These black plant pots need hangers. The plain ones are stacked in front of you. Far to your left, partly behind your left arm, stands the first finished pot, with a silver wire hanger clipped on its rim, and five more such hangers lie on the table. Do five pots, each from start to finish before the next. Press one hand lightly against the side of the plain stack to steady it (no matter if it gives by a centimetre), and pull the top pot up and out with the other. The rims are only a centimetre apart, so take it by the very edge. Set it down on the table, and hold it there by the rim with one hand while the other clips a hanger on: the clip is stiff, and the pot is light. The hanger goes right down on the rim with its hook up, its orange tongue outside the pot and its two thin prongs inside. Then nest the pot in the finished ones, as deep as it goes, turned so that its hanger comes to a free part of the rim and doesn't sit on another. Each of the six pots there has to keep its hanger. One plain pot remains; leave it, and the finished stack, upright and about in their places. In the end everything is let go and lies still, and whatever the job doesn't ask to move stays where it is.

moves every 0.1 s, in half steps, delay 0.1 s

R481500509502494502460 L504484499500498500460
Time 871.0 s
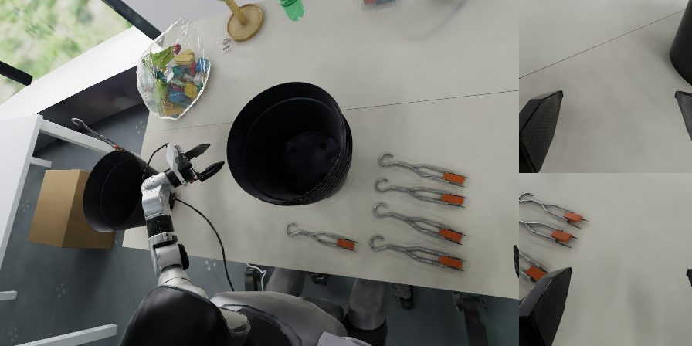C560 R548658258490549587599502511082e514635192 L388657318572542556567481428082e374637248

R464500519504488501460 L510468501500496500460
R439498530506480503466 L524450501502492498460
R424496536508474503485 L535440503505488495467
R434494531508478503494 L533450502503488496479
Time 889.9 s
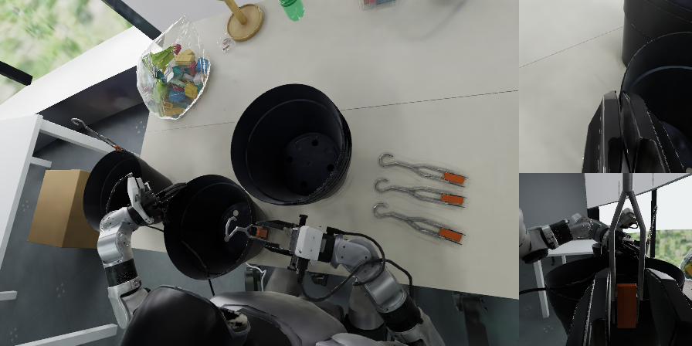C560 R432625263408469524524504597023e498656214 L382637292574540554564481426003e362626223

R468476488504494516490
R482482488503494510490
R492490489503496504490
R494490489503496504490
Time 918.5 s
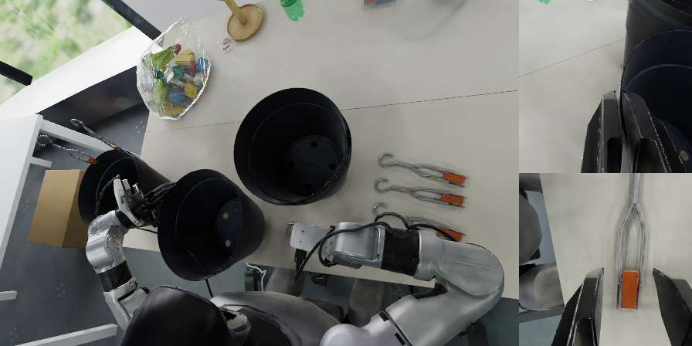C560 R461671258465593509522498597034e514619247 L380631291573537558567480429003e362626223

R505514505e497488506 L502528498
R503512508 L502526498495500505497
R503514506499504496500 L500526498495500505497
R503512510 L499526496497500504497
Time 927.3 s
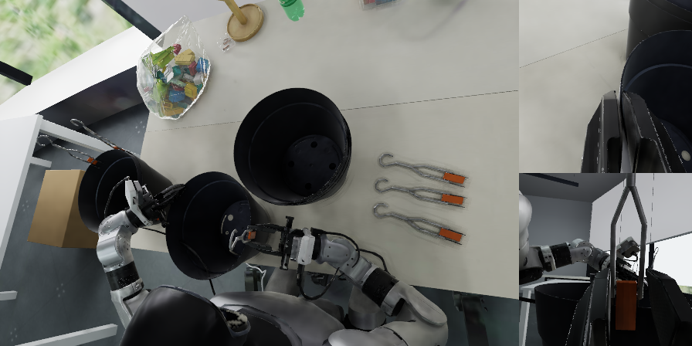C560 R427629261421442517526494596023e499655225 L381637292572539557567481428003e363628222

R491536505490500489490
R492526503493500491490
R494526503493500491490
R492526503493498491490
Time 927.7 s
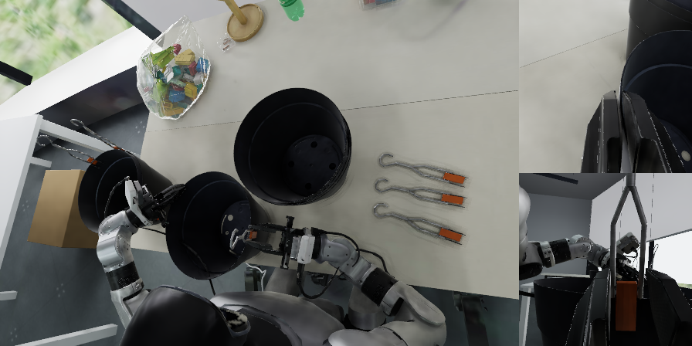C560 R427631261420443518526494596023e499655225 L381637292572539557567481428003e363628222

R494526503493498491490
R494526503493498491490
R494522503493500493490
R494522503493500493490
R494520503493500493490
R496518503495500493490
R496518503495500493490
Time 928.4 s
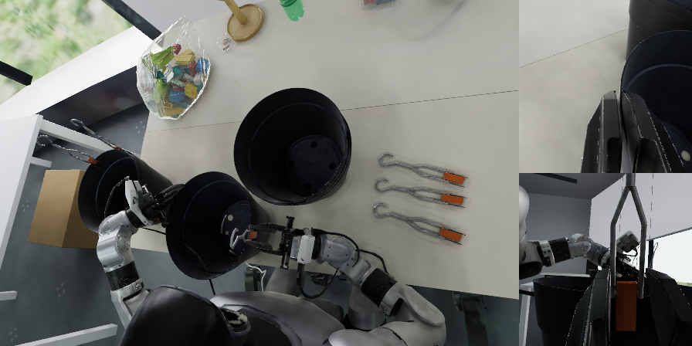C560 R427632262420443519526495596023e499655225 L381637292572539557567481428003e363628222

R496518503495498493490
R496520503495498493490
R496520503495500493490
R496518503495500493490
R496518503495500493490
R496518503495498493490
R496518503495498493490
R496518503495500493490
R498504502491500491490
R502490502489500489490
R500492500489498489514
R502494500493498495512
R502496500498500500510
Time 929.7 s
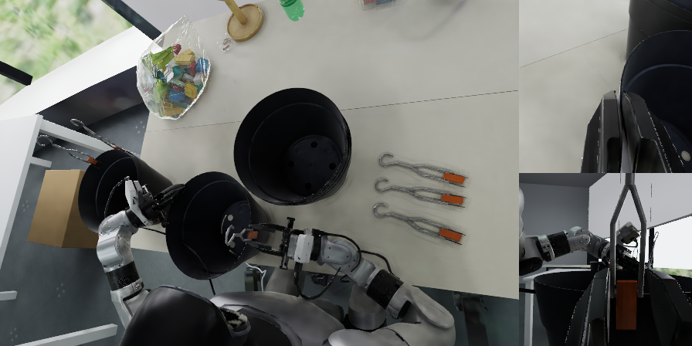C560 R426633262415452521525499597029e502653225 L381637292572539557567481428003e363628222

R506480499503500508500
R504482499503500508500
R504482499503500508500
R518490500503502506500
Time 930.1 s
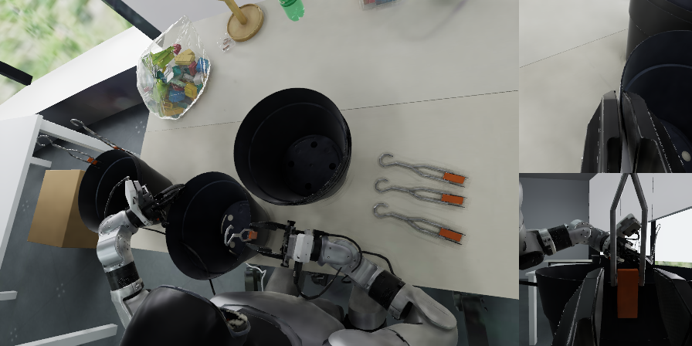C560 R426634262414453521524499597034e503653224 L381637292572539557567481428003e363628222

R532502496
R542514494500500500500
R546520498500500498500
R547522502499500494500 L498480498500498500497
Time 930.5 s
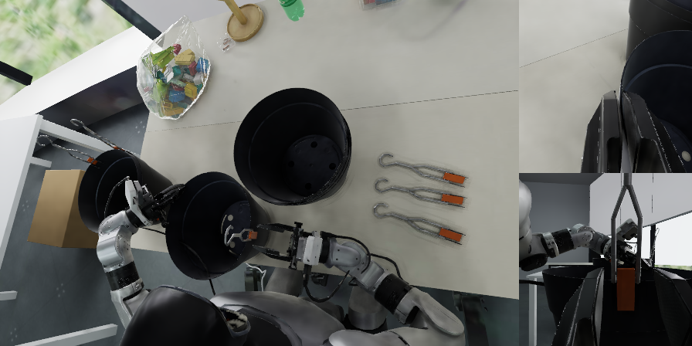C560 R431634260415452521524499597034e505652222 L381637292572539557567481428003e363628222

R549520504499500492500 L496462497500496500497
R543518506499500492500 L489434491502486498497
R539518507497502492500 L484410488510478497497
R533516508497502492500 L484402486514476496497
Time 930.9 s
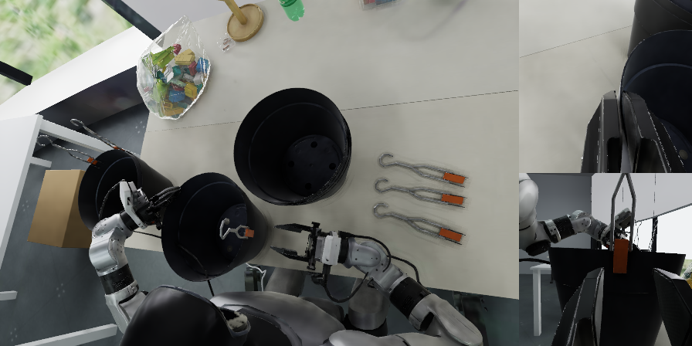C560 R438638260413456520523499597034e510648220 L378634290568543560572477435003e363626221

R538516509498502488500 L476404483516470496497
R542518511498500486500 L467408478516464496497
R534514510499502490500 L476430483514472496497
R534512514499502490500 L471434480514472496497
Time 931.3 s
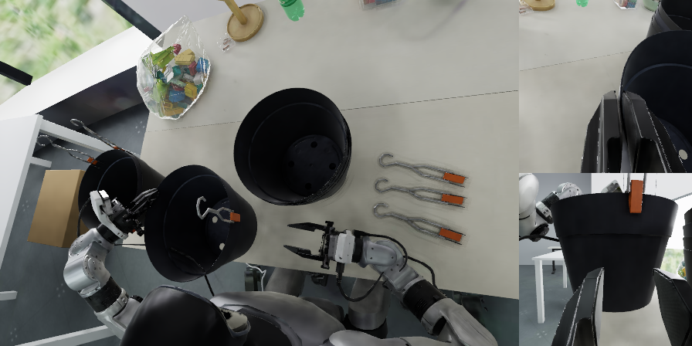C560 R444641261410462520522499597034e514644219 L372621286556539573583477449003e362624218

R538512515498502488500 L465434478514468496497
R532512514498502488500 L469442482512474498497
R530510514501502490500e509488495 L467442480510474499497e498476486
R532512516500500488500e509488495 L459436481510472501497e498468484
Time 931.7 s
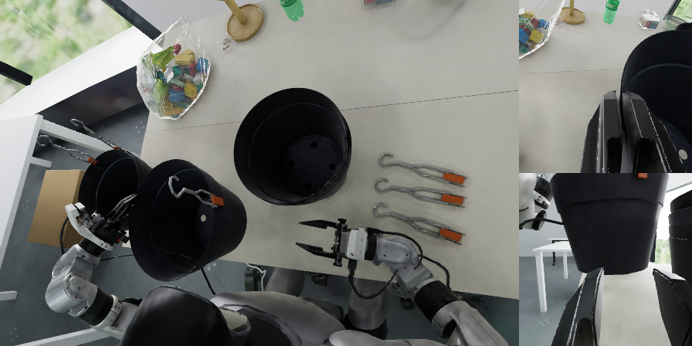C560 R449642262408467520522499598034e516641219 L366613282542536584591477465003e362623217

R535514518498502486500 L461434481514474498497
R535514518498502486500 L457430483516474498497
R535512518498502488500 L451432482514472498497
R535512518498502486500 L447434483512470500497
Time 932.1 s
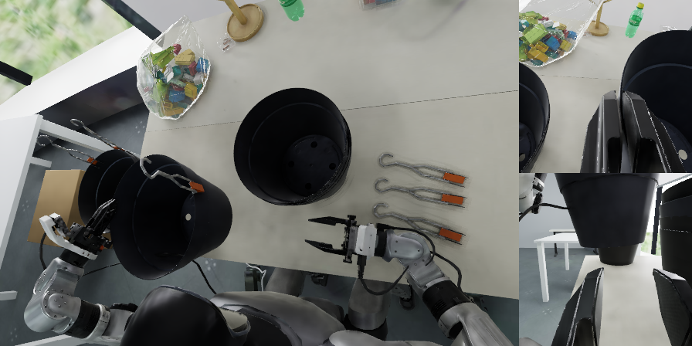C560 R454644264406473520521498598034e518639219 L359605278528533590595477479003e362618215

R535510520498502486500 L439434482512468500497e502458486
R535510522498502486500 L437432482512470500497
R537510521498502488500 L442428486514472500497
R537510523500504486500 L436426486518470502497
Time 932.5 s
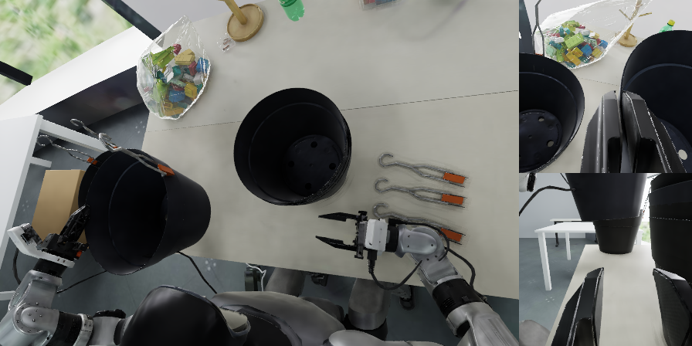C560 R458646266404480519520498598034e519636219 L349597275509533594597477498003e362610213

R540508525500504486500 L427434485516468502497
R538506525500504486500 L429442485512470500497e509458491
R538506529498504486500 L428442487514468502497e509460491
R540504531498504484500 L428440489517466504497
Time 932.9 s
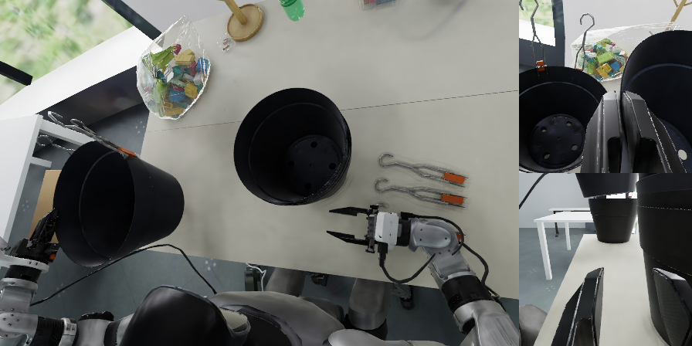C560 R463648268403487519520498598034e520634221 L337589272490531594596477518003e363603213

R536504529498504486500 L442446492519472504497
R539502533500504486500 L436456492517470506497
R541500537500504484500 L424464488515462506497
R534498532500504488500 L440472492511470507497
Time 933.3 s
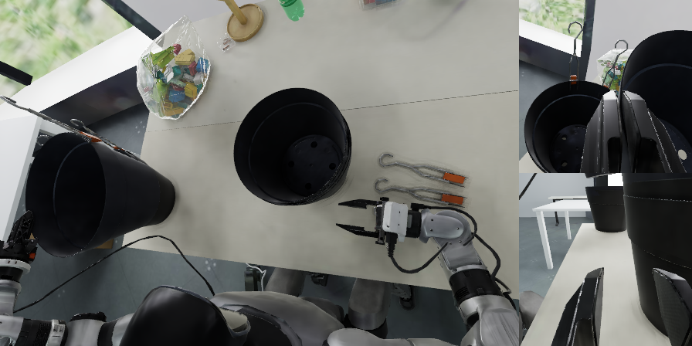C560 R468649272402494518519498598034e521632223 L326583270472526592591476534003e364599214

R535498534498504486500 L442480492511468505497
R538494539498504484500 L439484494513466504497
R543492547498506482500 L427502494511456505497e493520507
R545492549498506482500 L422522488505450505497e491532505
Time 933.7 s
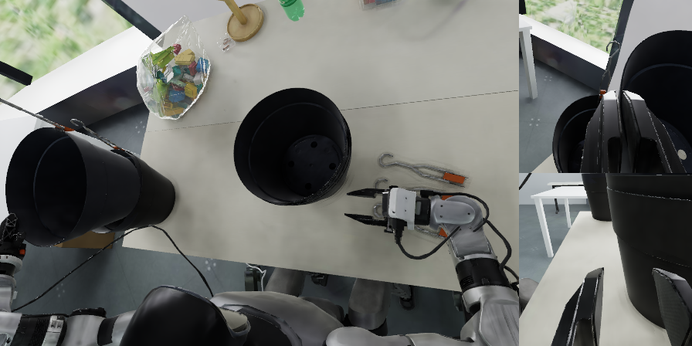C560 R472649277402503518517498598034e521630226 L315582269453522585582475552003e363599216

R543490549498506482500 L441542494502456502497
R539488549498506482500 L456556502500460502497
R531494534496506486500 L472546504496472503497
R526496531496504488500 L485552506494474501497
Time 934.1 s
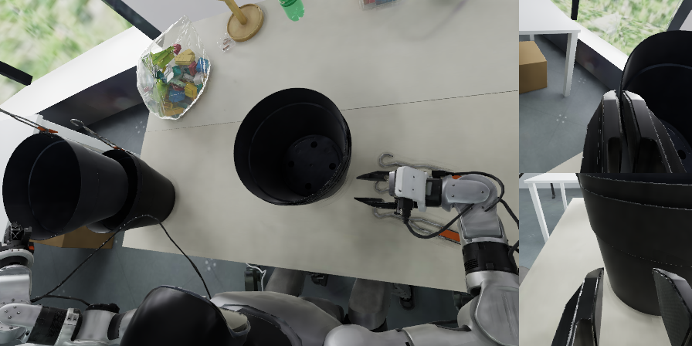C560 R478648284402512518518498598034e520628231 L304591265431523569564473572003e362608216

R525494533498504488500 L493556507494474499497
R525490535498504488500 L497554504497476496497
R525492533498506488500 L508556511496476497497
R523492533498506488500 L513558510497474494497
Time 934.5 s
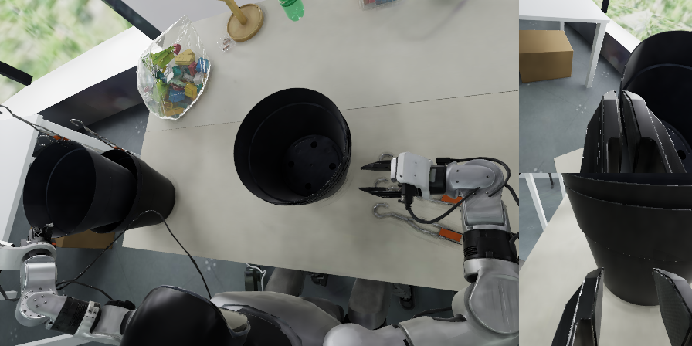C560 R480647288403518518518499598034e519627236 L302603264422529555550476583003e361617217

R520492532498504488500 L515554510499476494497
R518492532498504488500 L520552512499478494497
R514494530499504490500 L520552512499480494497
R512494529499506490500 L519552510501482494497
